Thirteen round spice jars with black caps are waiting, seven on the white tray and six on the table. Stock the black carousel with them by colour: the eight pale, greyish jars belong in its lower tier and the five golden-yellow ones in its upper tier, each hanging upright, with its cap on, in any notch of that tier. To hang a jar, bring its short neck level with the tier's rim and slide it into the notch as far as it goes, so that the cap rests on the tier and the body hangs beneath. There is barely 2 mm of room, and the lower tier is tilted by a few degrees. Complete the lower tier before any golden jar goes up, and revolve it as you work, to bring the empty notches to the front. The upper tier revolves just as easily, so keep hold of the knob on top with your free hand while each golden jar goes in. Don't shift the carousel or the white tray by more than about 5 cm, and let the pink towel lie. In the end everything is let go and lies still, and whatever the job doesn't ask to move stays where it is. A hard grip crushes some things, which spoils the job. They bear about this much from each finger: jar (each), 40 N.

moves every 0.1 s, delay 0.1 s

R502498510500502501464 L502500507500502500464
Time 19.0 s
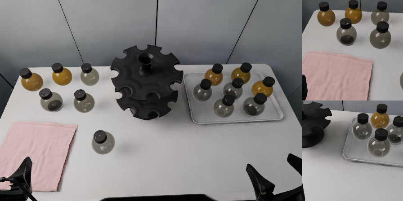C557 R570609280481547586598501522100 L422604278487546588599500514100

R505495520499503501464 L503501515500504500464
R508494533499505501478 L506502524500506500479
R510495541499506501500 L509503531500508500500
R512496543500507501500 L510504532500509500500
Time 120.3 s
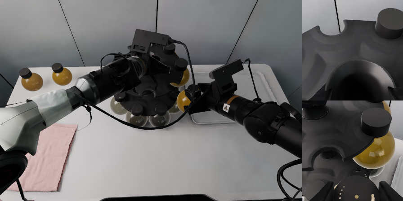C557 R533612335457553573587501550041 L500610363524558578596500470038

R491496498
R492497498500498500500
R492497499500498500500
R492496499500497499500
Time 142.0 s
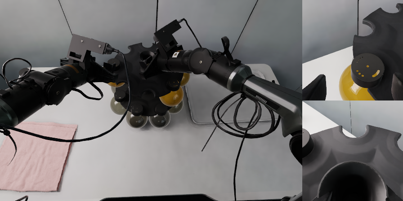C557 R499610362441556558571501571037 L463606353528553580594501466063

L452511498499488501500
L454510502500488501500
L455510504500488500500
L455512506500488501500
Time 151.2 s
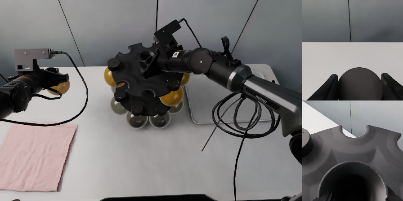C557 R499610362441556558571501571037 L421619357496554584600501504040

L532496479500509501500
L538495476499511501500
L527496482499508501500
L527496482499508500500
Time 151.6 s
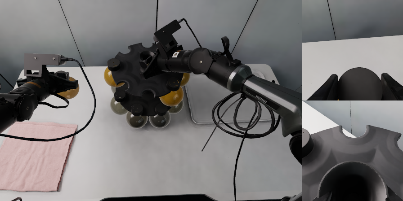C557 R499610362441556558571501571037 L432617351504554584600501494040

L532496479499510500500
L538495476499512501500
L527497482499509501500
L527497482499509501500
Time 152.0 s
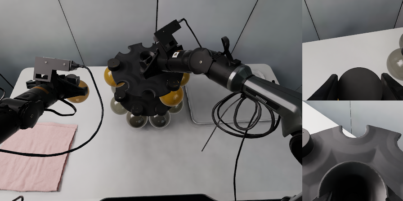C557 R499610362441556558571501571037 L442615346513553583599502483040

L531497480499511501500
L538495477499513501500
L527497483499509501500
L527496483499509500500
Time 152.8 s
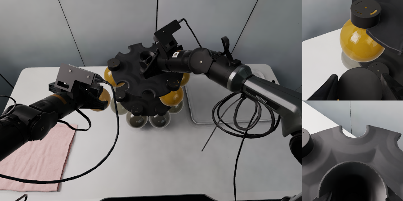C557 R499610362441556558571501571037 L462613337532555578592503461040

L520492492500506499500
L517492493500505500500
L514494494500504500500
L511495494500504499500
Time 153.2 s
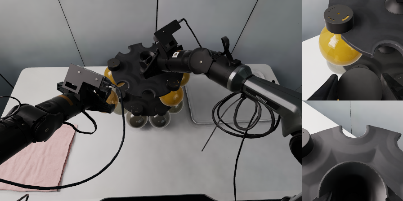C557 R499610362441556558571501571037 L468611335536554576589502455040

L510496495500504500500
L510496495500503500500
L510496495500503500500
L509497496
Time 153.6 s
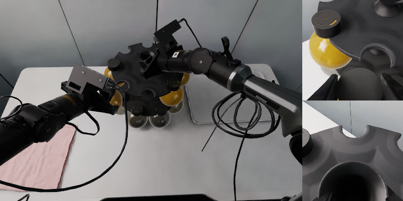C557 R499610362441556558571501571037 L471610334539554575588502452040

L506498497
L503499498
L501500498
L501501498
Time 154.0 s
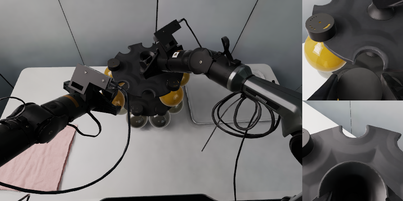C557 R499610362441556558571501571037 L472610334540553575587503452040

L501501498
hold
hold
hold
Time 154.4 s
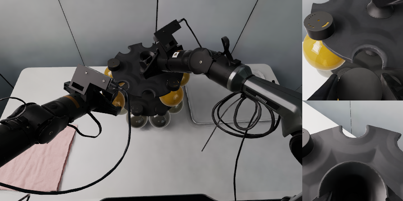C557 R499610362441556558571501571037 L472610333540554574587502451040

hold
L504497503501501499500
L509496507502502498500
L512496509502502498500
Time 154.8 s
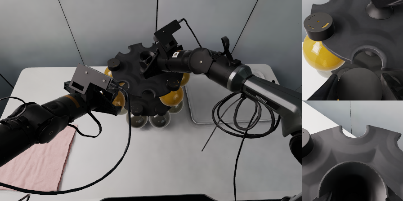C557 R499610362441556558571501571037 L473609334540553574587503451040

L513497511502502498500
L512498511
L510499511
L510500510
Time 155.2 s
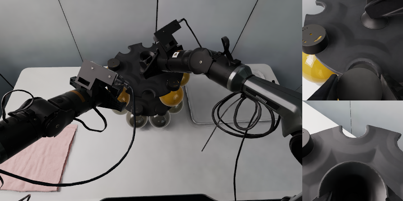C557 R499610362441556558571501571037 L477609337542553574586503449040

L510499510501501498500
L511497510
L511496510502501498500
L509495508502501498500
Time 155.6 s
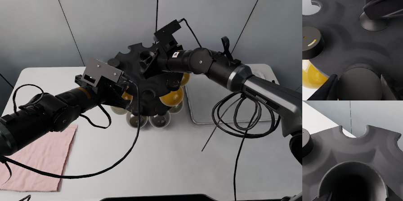C557 R499610362441556558571501571037 L479611339542554573586502449040

L508495508502501498500
L508495508503501498500
L507497506502501498500
L505500505501500499500
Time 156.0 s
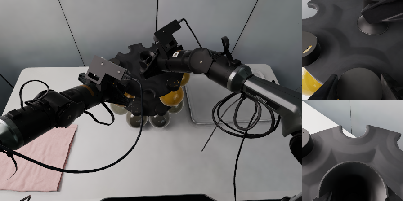C557 R499610362441556558571501571037 L481611341543554573585503448040

L504502503500500500500
L503502502
L502501502
L501501502
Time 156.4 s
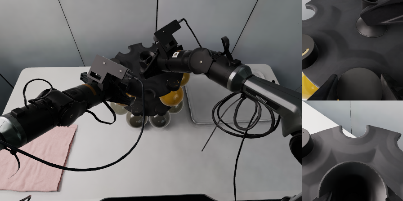C557 R499610362441556558571501571037 L481611341543554572585502448040

L501501502
hold
hold
hold
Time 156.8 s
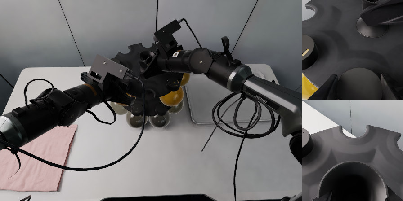C557 R499610362441556558571501571037 L481612342543554572585502448040

hold
hold
hold
L500499500501500499524
L500500500500500499524
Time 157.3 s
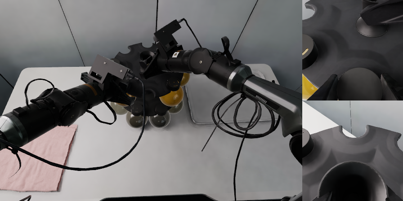C557 R499610362441556558571501571037 L482611342543554573585502448050

L499499499500500500514
L497501496
L496499494
L494497492
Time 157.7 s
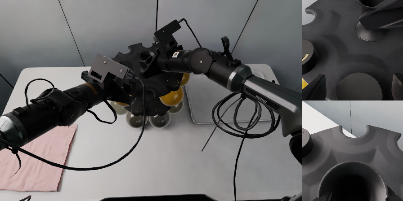C557 R499610362441556558571501571037 L482611342543552573585503447063

L493494489
L492493487
R500500500500500500527 L490493485
R500500500500500500527 L490493484
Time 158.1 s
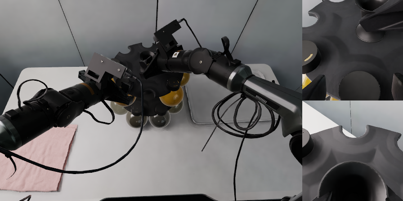C557 R499610362441556558571501571048 L480607340543552574585503448063

R500500500500500500515 L488493482
L486493482
R504495495500503500500 L484494481497498500500
R508491491500506500500 L482495481497498500500
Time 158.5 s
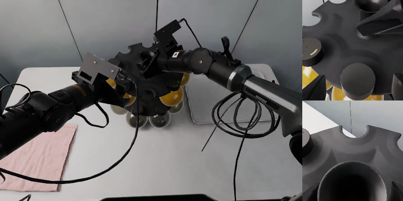C557 R499610361441556558571500571063 L478604335544552573585503447063

R515483482500510500500 L481497482497497500500
R520472477502512501500 L480499483497497501500
R516473483502510502500 L484501487497497500500
R520476481502507502500 L484502488497497500500
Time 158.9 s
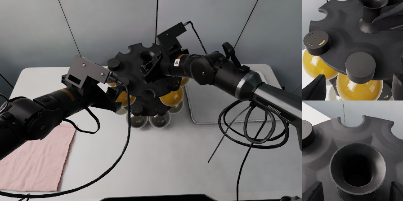C557 R504605355449557564578499563063 L473601331542552574586503449063

R524481476501504501500 L484502488497497500500
R526484473500503501500 L485501487497497500500
R529488473501503501500 L485501487497497500500
R533493473501504501500 L484502487497497500500
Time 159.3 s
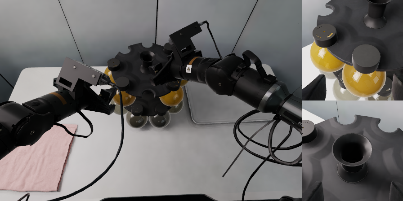C557 R511600347451557566580500560063 L470600328541552575587502451063

R534496475501504501500 L484502488497497500500
R535496476501504501500 L485503488497497500500
R537496477501505501500 L486503487498497500500
R537496477501505501500 L486503488498497500500
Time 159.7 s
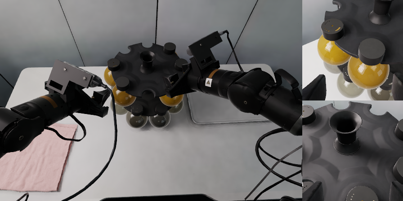C557 R521600338453556568582499558063 L466600326539553576589501454063

R537498476501505501500 L486503488497497500500
R535499477501505501500 L486503489497497501500
R531499480500505501500 L488503490498498501500
R524499484500505501500 L490504491498498501500
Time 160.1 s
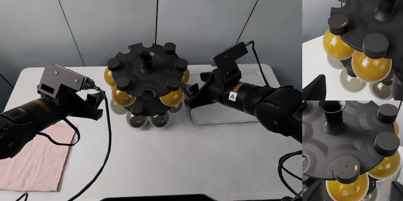C557 R532599330456556570584499554063 L463599324537553576590500456063

R520499487500504501500 L491504492
R518500489500504501500 L491504492498498501500
R517500491500504501500 L491504492
R514499492500503501500 L492504493
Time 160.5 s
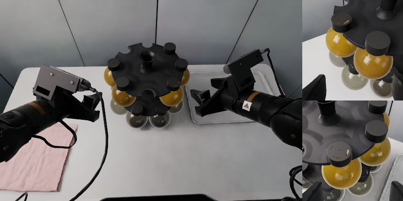C557 R537600326458555572586499551063 L462598322537553577590500457063

R513499494500503501500 L493504494
R512499494 L493504494
R511499494 L494504493
R510499494500502501500 L494505493498499500500
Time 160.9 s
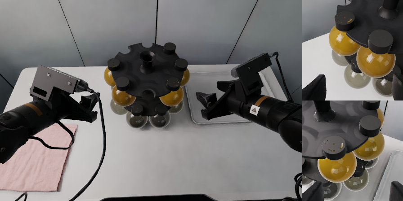C557 R541599324459555573587499550063 L460598322536553577590501457063

R508500495 L495505493
R506500497 L496505494497499500500
R505499498 L496504495
R504499499 L497504495
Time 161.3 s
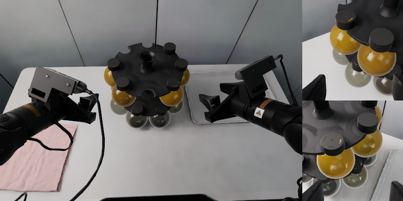C557 R542600323459555573587499549063 L460599321535553577591501458063

R504499499 L497503495
R503499499 L498502496
R503499500 L498502497
R502499500 L499502499
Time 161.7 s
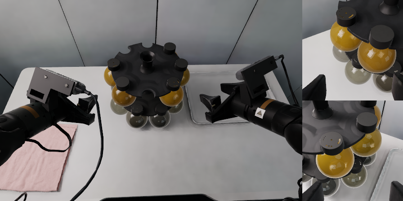C557 R542599323459555573587499549063 L459599320535554576591500458063

hold
hold
hold
hold
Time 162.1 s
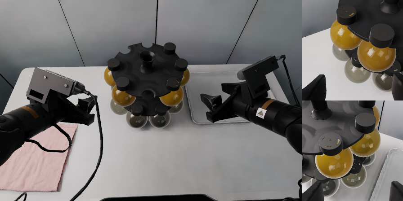C557 R543599323459555573587500549063 L459599320535554576591500458063

hold
hold
hold
hold
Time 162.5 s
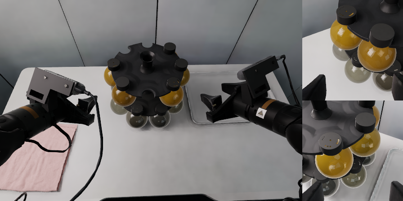C557 R543599323459555573587500549063 L459599320535554576591500458063

hold
hold
hold
hold
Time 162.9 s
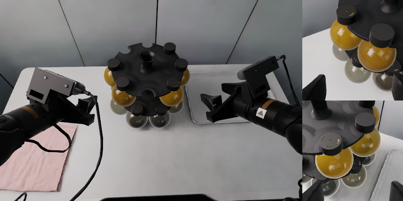C557 R543599323459555573587500549063 L459599320535554576591500458063

hold
hold
hold
hold
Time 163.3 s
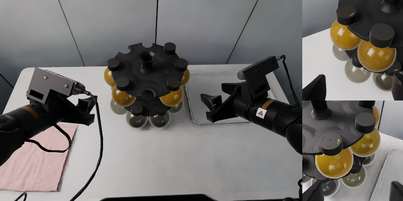C557 R543599323459555573587500549063 L459599320535554576591500458063

done
